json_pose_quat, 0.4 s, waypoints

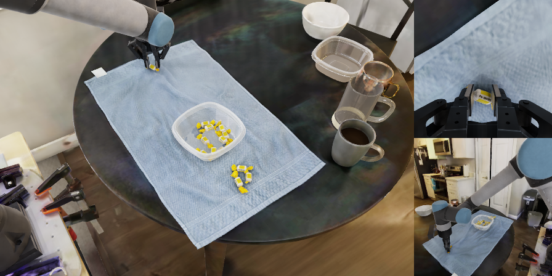R 578 326 32, 0 0 -100, 81 -59 1, 21. Camera 219 -508 768, 35 51 -79, 82 -57 0
{"arm": {"position": [0.578, 0.326, 0.032], "rotation": [0.003, 0.891, 0.454, 0.001], "gripper": 0.021}}

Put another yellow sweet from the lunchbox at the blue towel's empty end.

{"arm": {"position": [0.578, 0.326, 0.030], "rotation": [0.003, 0.891, 0.454, 0.000], "gripper": 0.035}}
